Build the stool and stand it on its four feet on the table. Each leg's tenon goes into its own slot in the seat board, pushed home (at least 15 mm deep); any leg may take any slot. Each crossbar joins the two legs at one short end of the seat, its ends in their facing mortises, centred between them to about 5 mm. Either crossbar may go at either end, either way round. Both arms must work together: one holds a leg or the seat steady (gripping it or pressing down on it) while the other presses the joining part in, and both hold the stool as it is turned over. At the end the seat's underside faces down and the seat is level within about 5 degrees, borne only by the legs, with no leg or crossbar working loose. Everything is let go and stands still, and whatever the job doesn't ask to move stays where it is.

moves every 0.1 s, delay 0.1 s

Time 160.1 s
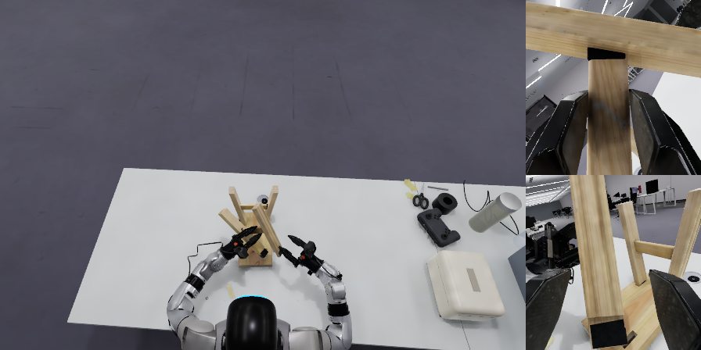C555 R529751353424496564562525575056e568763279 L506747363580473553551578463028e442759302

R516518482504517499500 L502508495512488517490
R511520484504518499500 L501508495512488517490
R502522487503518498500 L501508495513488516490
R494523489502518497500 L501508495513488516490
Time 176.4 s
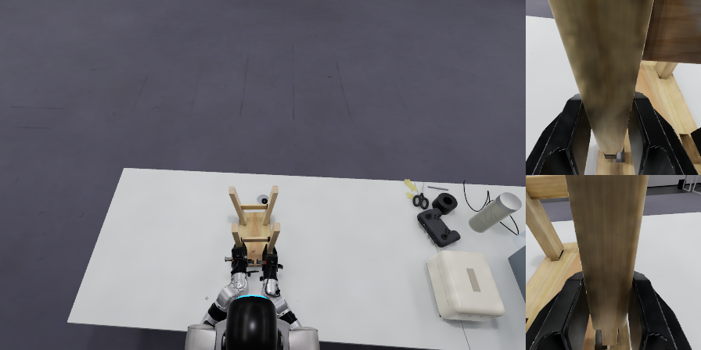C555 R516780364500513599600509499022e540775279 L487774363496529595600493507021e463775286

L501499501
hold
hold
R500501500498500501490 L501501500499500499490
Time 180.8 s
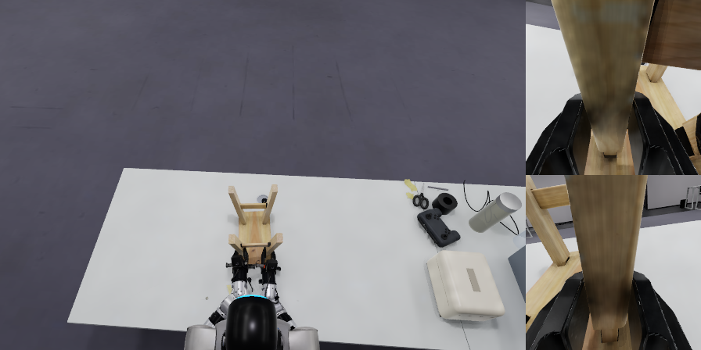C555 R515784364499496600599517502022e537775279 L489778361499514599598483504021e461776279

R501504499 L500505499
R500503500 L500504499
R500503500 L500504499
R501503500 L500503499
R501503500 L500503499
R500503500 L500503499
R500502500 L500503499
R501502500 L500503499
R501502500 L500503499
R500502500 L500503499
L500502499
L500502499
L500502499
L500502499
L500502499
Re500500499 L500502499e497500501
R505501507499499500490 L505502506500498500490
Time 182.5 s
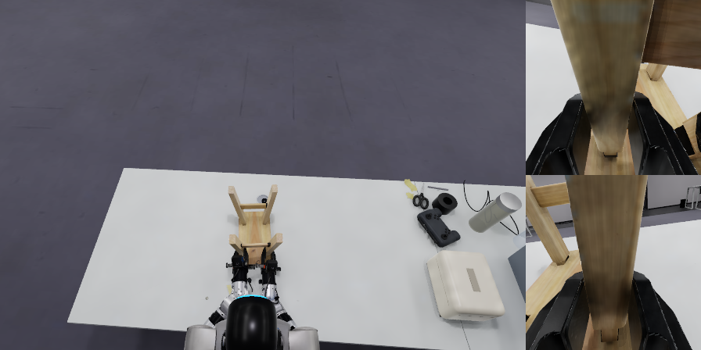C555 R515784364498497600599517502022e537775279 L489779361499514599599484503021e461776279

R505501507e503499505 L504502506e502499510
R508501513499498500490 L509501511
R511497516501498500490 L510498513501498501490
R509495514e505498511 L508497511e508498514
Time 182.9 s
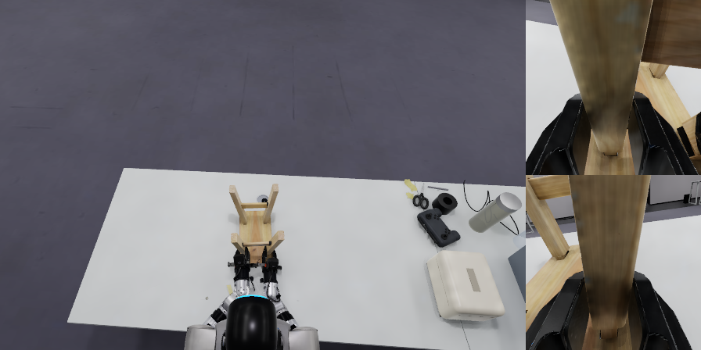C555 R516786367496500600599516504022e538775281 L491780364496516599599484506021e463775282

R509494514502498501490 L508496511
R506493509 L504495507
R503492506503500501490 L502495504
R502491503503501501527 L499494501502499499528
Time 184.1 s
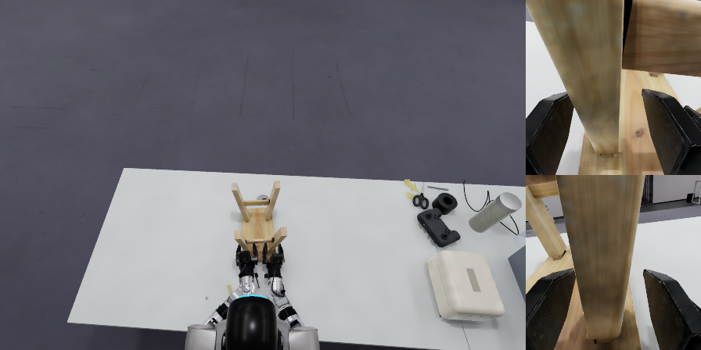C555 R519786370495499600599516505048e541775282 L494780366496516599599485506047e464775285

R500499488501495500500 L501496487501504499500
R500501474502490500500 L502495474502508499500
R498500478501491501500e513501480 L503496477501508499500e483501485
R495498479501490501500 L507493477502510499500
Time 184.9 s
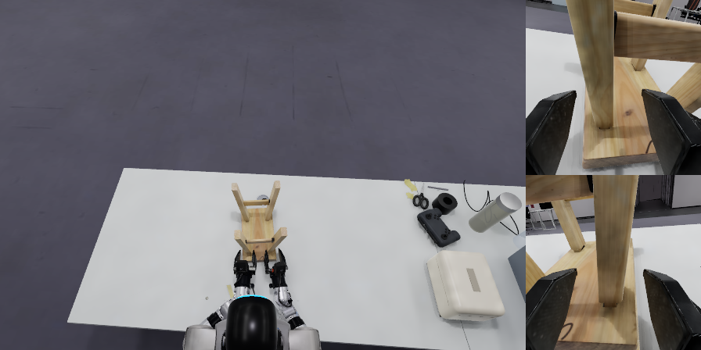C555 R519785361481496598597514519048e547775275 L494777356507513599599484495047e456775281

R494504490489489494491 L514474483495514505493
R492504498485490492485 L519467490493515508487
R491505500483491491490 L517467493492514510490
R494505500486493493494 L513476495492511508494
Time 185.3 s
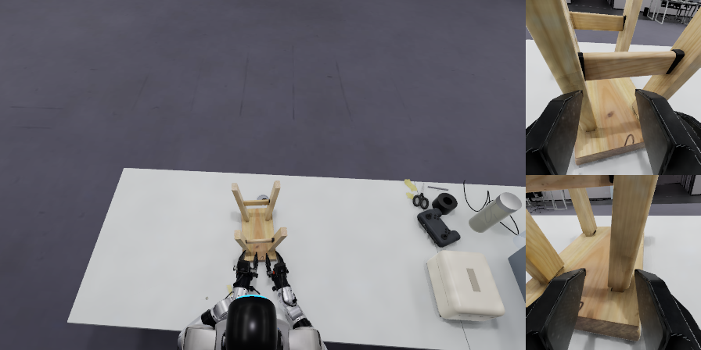C555 R517785358470509595595509530033e553773274 L499767352521516596598489481035e453773285

R495507500485493492489 L513478497492511509490
R496507501483492491490 L512478501491511510490
R496507502481491489485 L514481506492510509487
R496508501480492488490 L512491509493509508491
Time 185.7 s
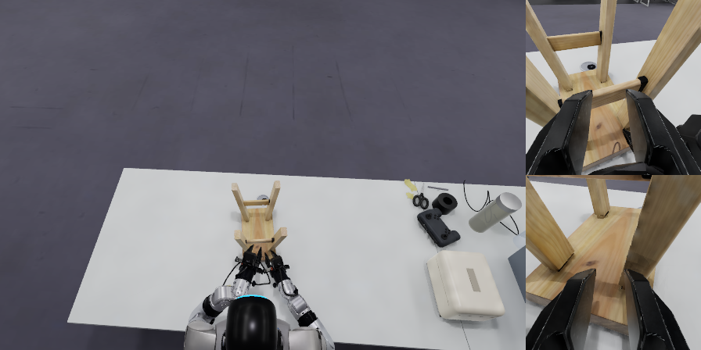C555 R514786359461528588592504539018e557771280 L504755352531524592595496468022e459770297

R498511500481493489486 L507505517494505506489
R499514498483494490491 L506510521495503504493
R502518498487496493500 L506514525496501502488
R503521499491498496500 L505514528498499501492
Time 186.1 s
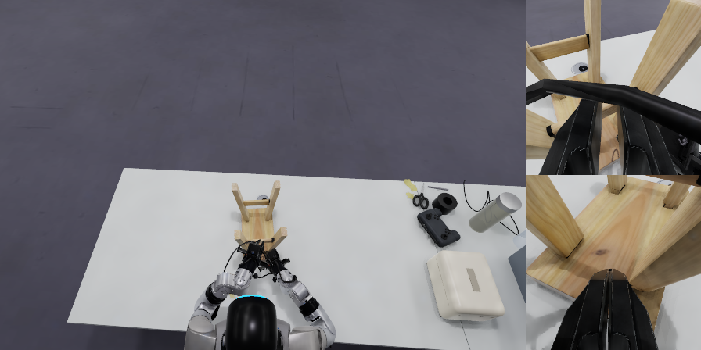C555 R511788360457549576587500549000e558768289 L508754359536531588592500462001e462766305

R505525500494500498500 L503516520
R504525500497500499500 L500517512
R504516502 L499517505
R503509501 L497519504
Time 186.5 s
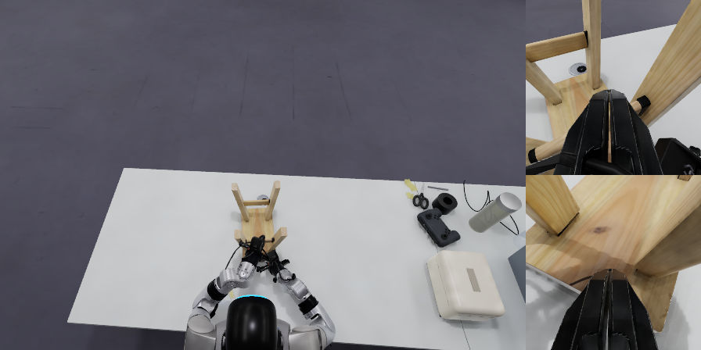C555 R512794359457553573587501550000e558768290 L509759363536531588593500462000e461765305

R503507499 L498512503
R504506499 L498511502
R504506499497501499500 L498511501
R504506498497501499500 L498513501
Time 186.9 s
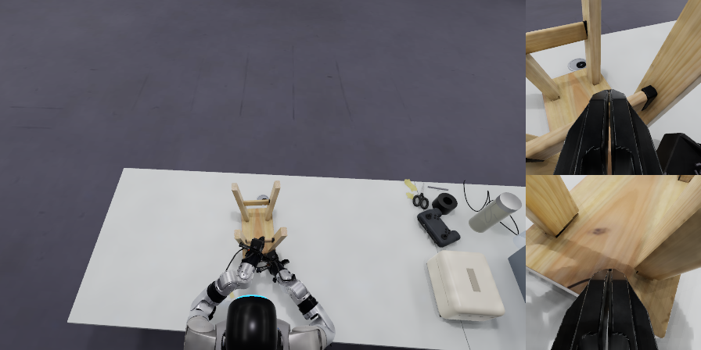C555 R511795360457552574586501550000e558768290 L509763364536531588593501462000e459766304

R504506498 L497512502
R503505499 L497512501
R503505499 L497512500
R503504499 L497514500
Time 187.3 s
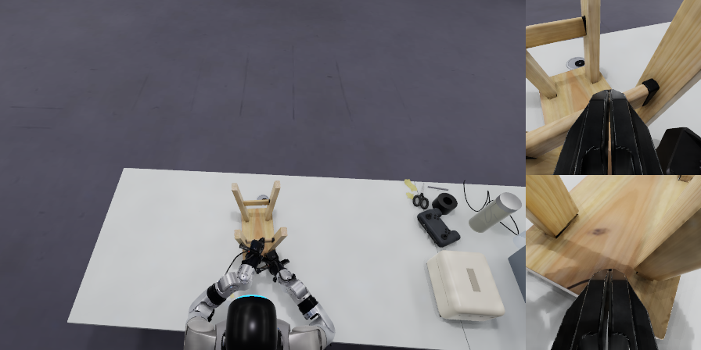C555 R511795360457552574586501550000e558768290 L510764364536529589593499462000e458767302

R502503499 L497514500497500502500
R502503499 L497514500496500502500
R502503499 L496514500496500503500
R502503499 L496514499496499503500
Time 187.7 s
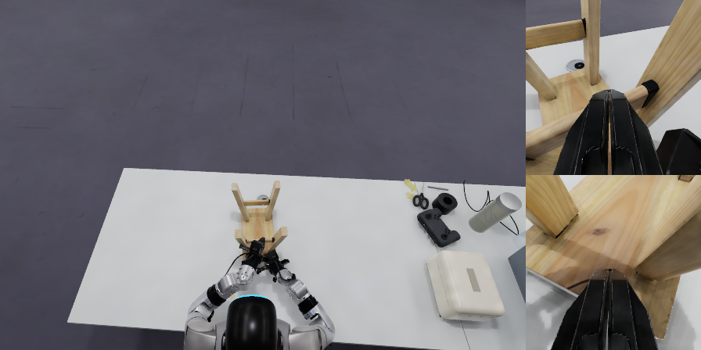C555 R511795360457552573586501550000e558768290 L510764364537528589593499462000e458767302

R502503499 L496513499496499503500
R502503499 L496514499496499503500
R502503499 L496513499496500503500
R502503499 L497511500496500503500
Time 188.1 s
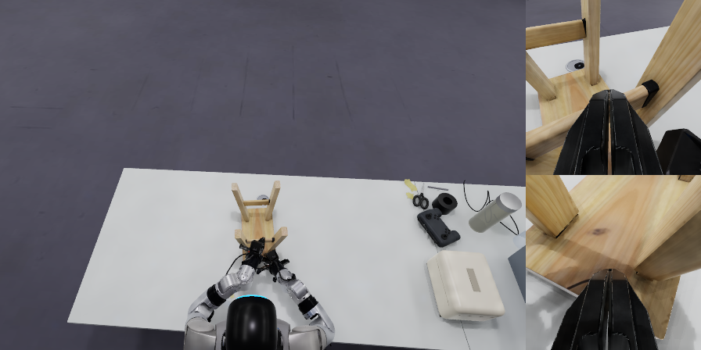C555 R511795360457552573586501550000e558768290 L510764364536527589593499462000e458767301

R502503499 L497511500496500503500
R502503499 L496511499496499503500
R502503499 L497510499497500503500
R502503499 L497511499497500503500
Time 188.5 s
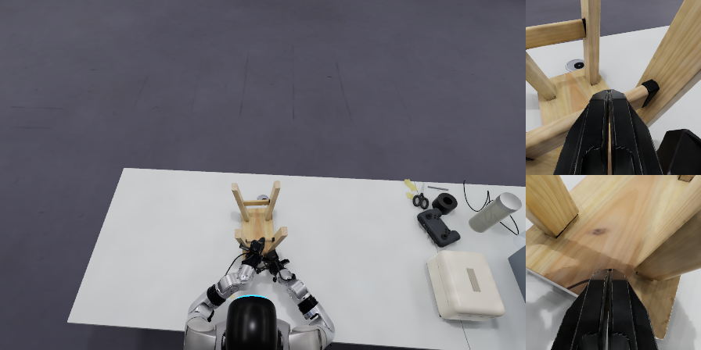C555 R511795360457552573586501550000e558768290 L510765364537528589593499462000e458767302

R502503499 L497511499497500503500
R502503499 L497511499497499503500
R502503499 L497510499497499503500
R502503499 L497510499497500503500
R502503499 L497510499497500503500
R502503499 L497510499497500503500
R502503499 L497510499497500503500
R511492496 L497499498497500503500
R520481493 L496489498497499503500
R523476491499502503514 L489489484498499503500
R515473494500503507506 L486488474
R505473501503502509500 L490487477503501499500
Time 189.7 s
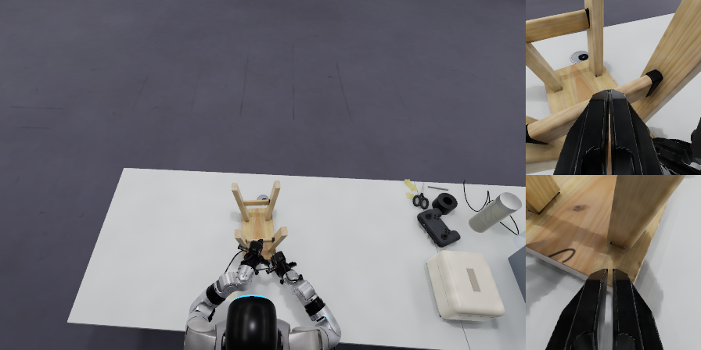C555 R519794356460558571588502548006e562766288 L507765361534534588593502463000e459767302

R502477503502504512500 L496489488507501505514
R502481503501506516506 L498493495510501511507
R501482503499508521509 L501497497512500516506
R501482504499509522507 L501495500513500517500
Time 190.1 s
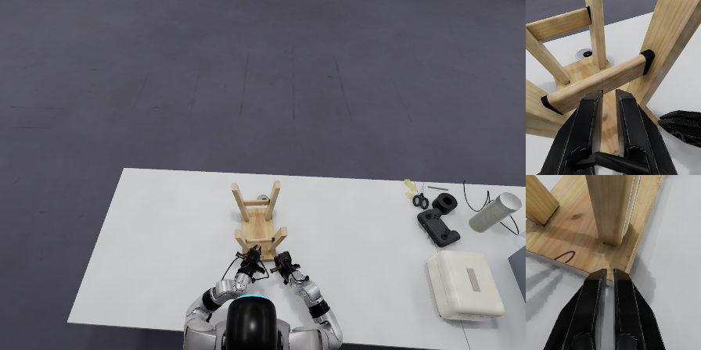C555 R522791355458556571590515542007e563766285 L505764356532533589592513462008e456768300

R501483505498510523508 L502496501514500518506
R503484505498511523506 L501498502513500518505
R504484505498511523508 L501499502513500518508
R504484505498511522505 L500498503513500518506
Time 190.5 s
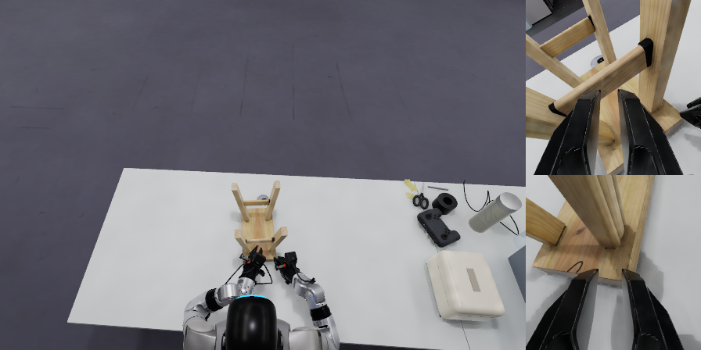C555 R523789355453550573586543527019e560769281 L506765355526527593584542465014e456766303

R504485505498511522508 L500498502514499518507
R504485504498511522506 L500498502514499519505
R505486504498511522508 L501498502514499519507
R505486504498511522505 L502497503514500518505
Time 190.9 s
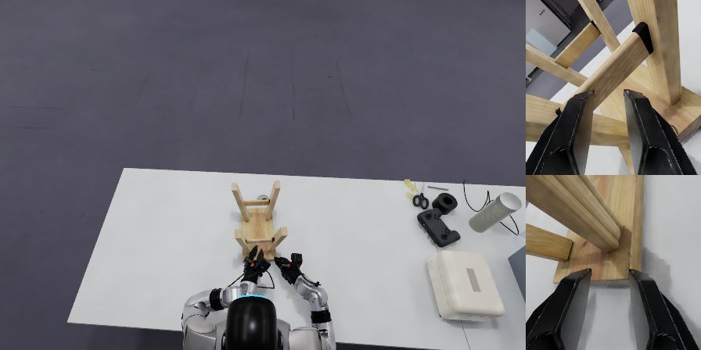C555 R524787354451544575576564513029e558771278 L505767355521519596570565472023e456764305

R506486504497511522508 L502497503514500518508
R506487503497512522506 L501497503514500518506
R506487503497511521508 L501497503514500518507
R505487503497512521505 L502497502514500517505
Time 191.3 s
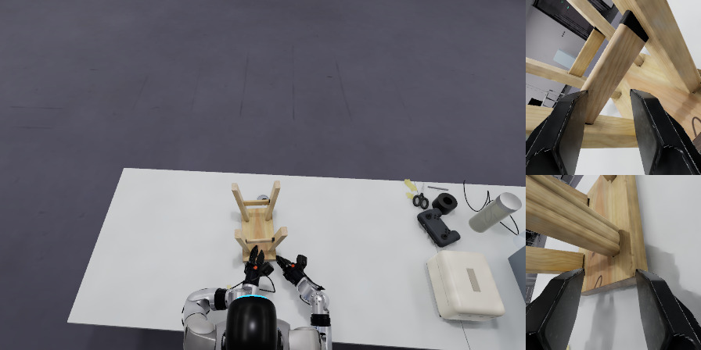C555 R526786354450538578559580498039e554772275 L505769356518511598552583481032e458763307

R506487503497511521508e485505496 L502497502514500517507
R505488503496512522506 L502497502514500517505
R506489502496511522508 L502497503514500518507
R507490501496511521505 L502496503514501518506
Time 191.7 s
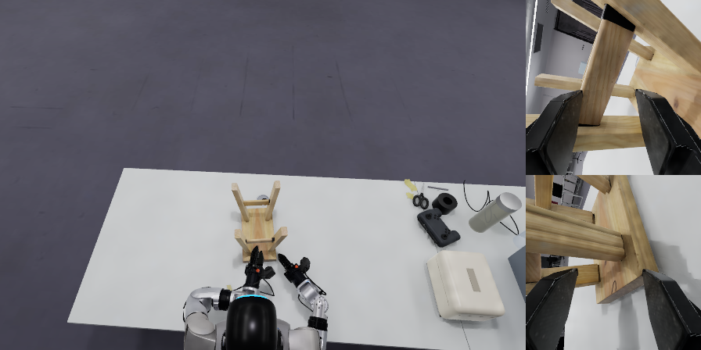C555 R527785354452533581540590487047e550774273 L506770356517503598534594491039e459762309

R507490502496511521508 L502497502514501518508
R506490502496512521506 L502496502514501518505
R504491502498508515500e483503500 L503497502514501518507
R503492503500505508500e486502503 L502496503514500518505
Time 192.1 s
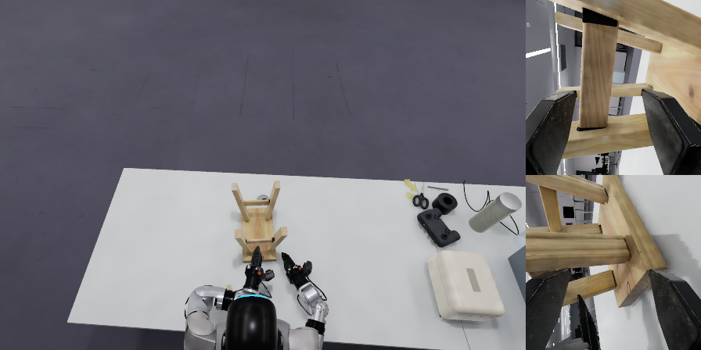C555 R529784353455529584517596476056e546775271 L506772356519495598510599503048e461761310

R502492503502502502500 L502495502510500511500
R501493503 L502493502507501504500
R500493503 L502492502504501499500
R499493503 L503491502504501498500
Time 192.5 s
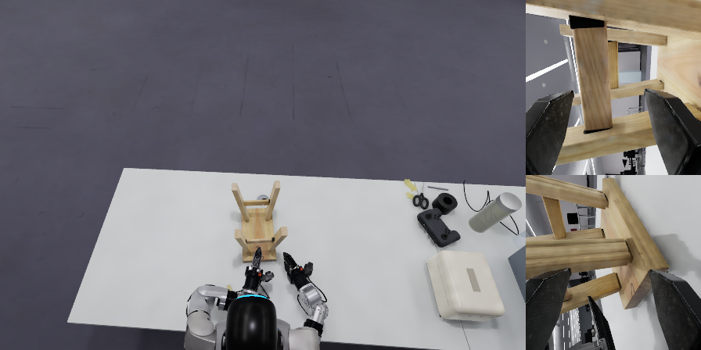C555 R530784353456528585513596475056e543775272 L506773356520490597496599511051e463761310

R499493503 L502491503503500498500
R498495502 L502492503503500497500
R498497501 L502494502502500498500
R499498500 L502496501
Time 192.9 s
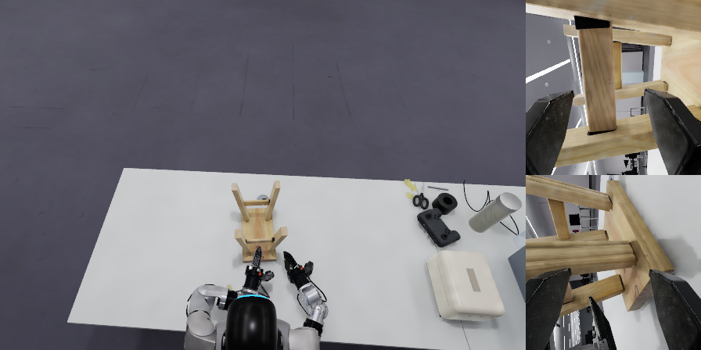C555 R530783354457527586512596476056e543775272 L506771357520487597497599513051e463760310

L501497501
hold
hold
hold
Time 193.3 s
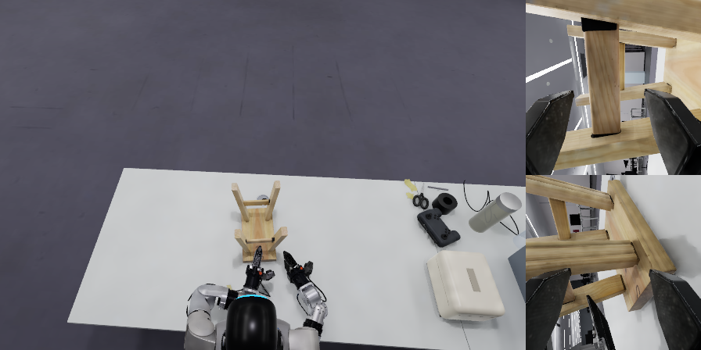C555 R530782354457527586512596476056e543775272 L506771357520487597498599514051e464760311

hold
L500498507500496499500
L500496515500492498500
L500496521500488498500
L498496523500487498500
L497497524499487499500
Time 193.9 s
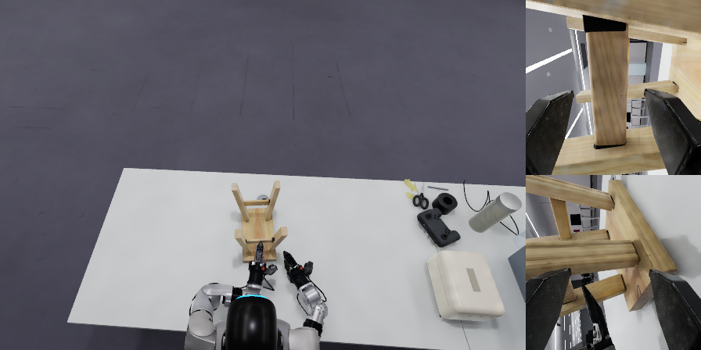C555 R530782354457526586512596477056e543775272 L507769361511485598499599515051e468760311

L497497524499487499500
L498499516499491499460
L497501508499495500460
L497502502500499500463
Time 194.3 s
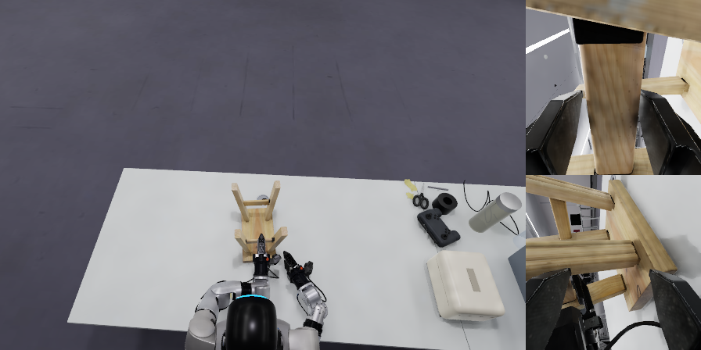C555 R530782354457526586512596477056e543775272 L507768368498486599499599514033e474758312

L499499500501500500473
L499499500501500500473
L499499500501500500473
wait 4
L500495504497500500490
L500490508494500500490
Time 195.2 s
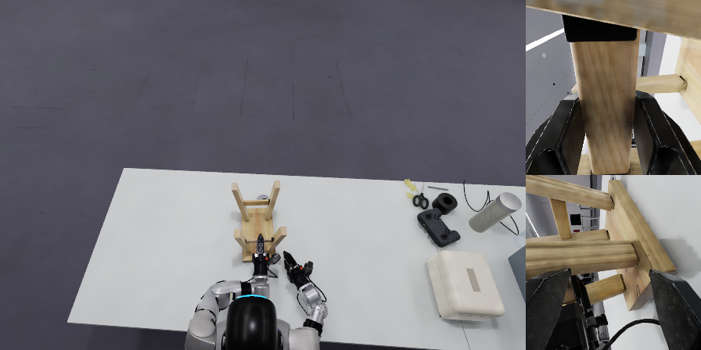C555 R530782354457526586512596476056e543775272 L506768368498486599499599514028e474758312

L500487512491500500490
L500485512490500500490
L501485513490500499490
L501485513489500499490
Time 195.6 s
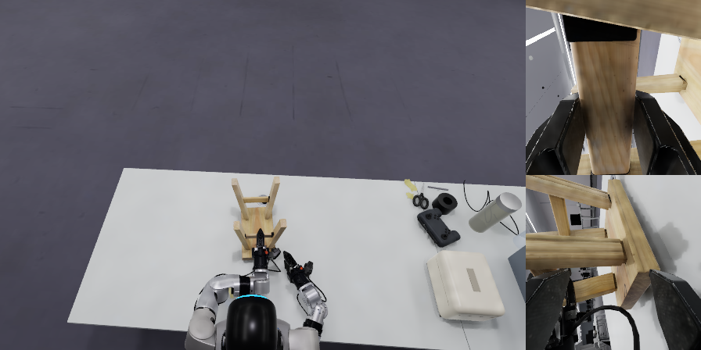C555 R530782354457526586512596476056e543775272 L506763373498497600499600503028e473752316

L500484514489500499490
L499484515489500499490
L500489510492500499490
L500494505496499499490
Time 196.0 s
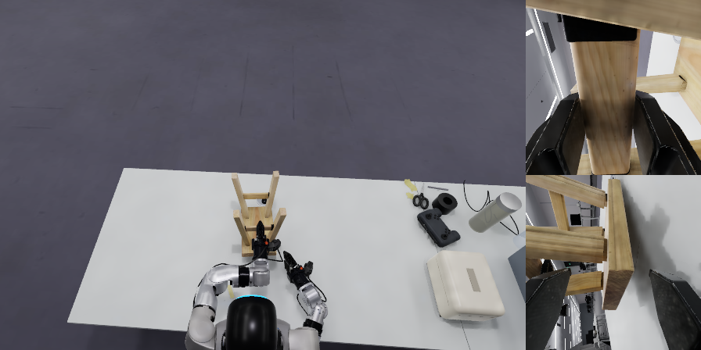C555 R530782354457526586512596477056e543775272 L506759377498509600500600491028e473745320

L501497501
L501497501
L501496501
L501496501
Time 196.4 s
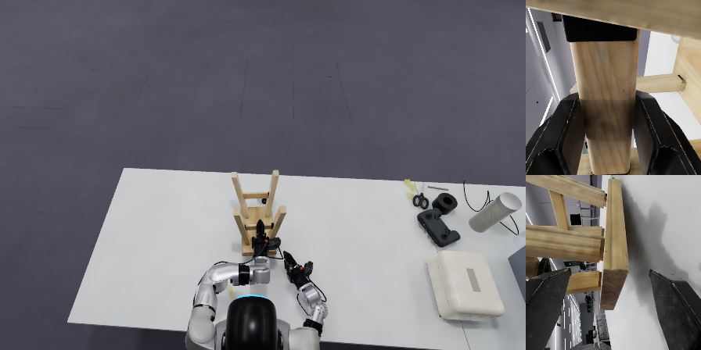C555 R530782354457526586512596477056e543775272 L506759378498511599500599489028e473743321

L501497501
L501497501
L500497500
L500498500
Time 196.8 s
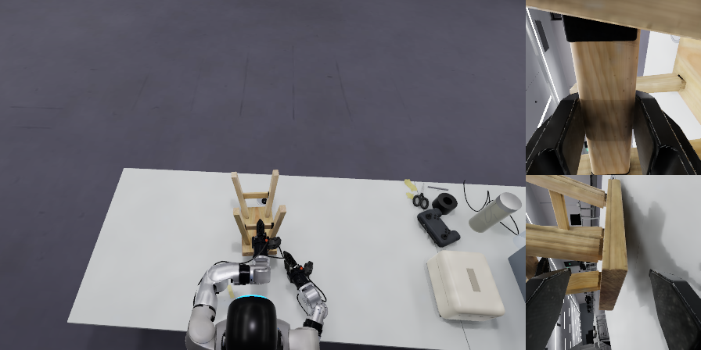C555 R530782354457526586512596477056e543775272 L506759378497512599500599488028e473743321

hold
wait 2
R489503507500496504500
R479506514500493508500
R471509518500492509494
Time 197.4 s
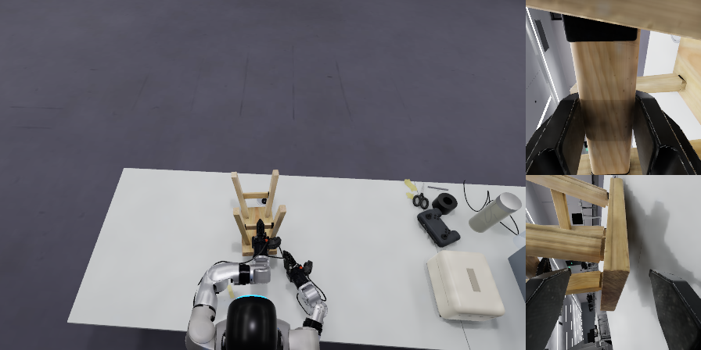C555 R528782355454524586510597478056e543775273 L506759378497511599500599489028e473743321

R470512516499494507494
R480509510499497504500e490500512 Le500500500
R480508509499501502500e482500508
R487505506e488500503 Le500500500
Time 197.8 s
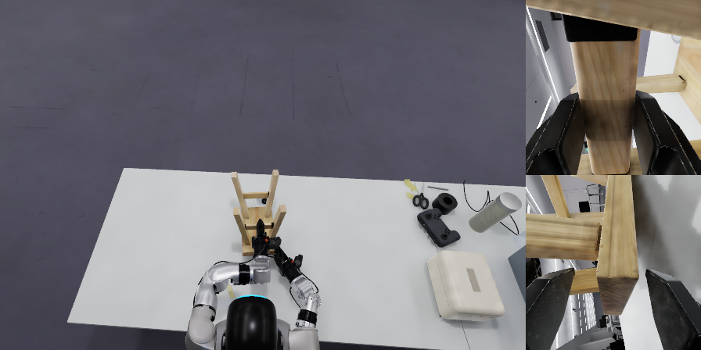C555 R520784360447520583503598478051e541775279 L506758378497511599500599489028e473743321

R494503504e497500501 Le500500500
R498502502e507500500 Le500500500
R488502505500502500500
R488501505e496500501 Le500500500
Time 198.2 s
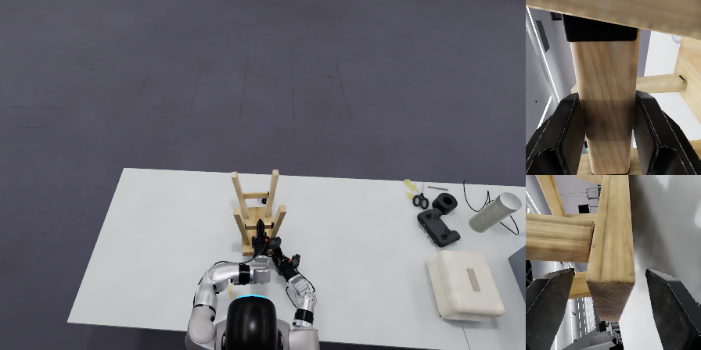C555 R518785362450520584503598478051e539775279 L506758378497511599500599489028e473743321

R491503504
R496502502e502500501 Le500500500
R497502501e504500501 Le500500500
R497501500e506500500 Le500500500
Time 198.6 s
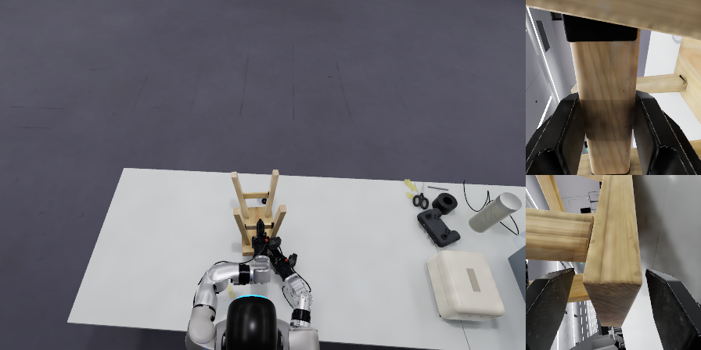C555 R516786363451520585503598478051e538775279 L506758378497511599500599489028e473743321

R491501504500503500500
R491501504500503500500e495500500 Le500500500
R495502503e500500500 Le500500500
Re507500500 Le500500500
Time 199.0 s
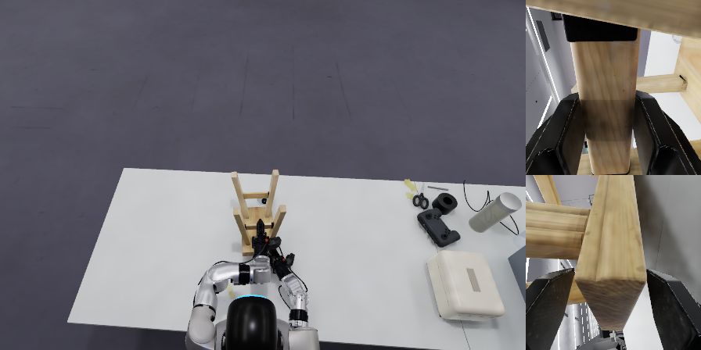C555 R514786364453520586501598478051e538775279 L506758378497511599500599489028e473743321

R495501503500503498500
R493500503500503499500e497500500 Le500500500
R495501504500504498500
R497500502e500500500 Le500500500
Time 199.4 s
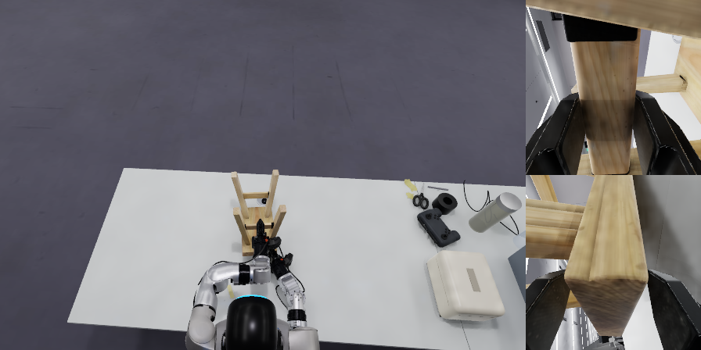C555 R512787364455521587501597478051e538775279 L506758378497511599500599489028e473743321

Re503500500 Le500500500
Re507500501 Le500500500
R497500503500504499500
R496499503500504500500e497500500 Le500500500
